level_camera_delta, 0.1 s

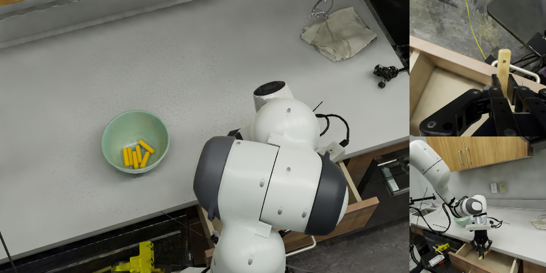R 248 1360 567, 32 85 -42, -78 -1 -63, 13. Camera 1564, 0 87 48, 100 0 0

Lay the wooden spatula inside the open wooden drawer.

R503516512505505501487
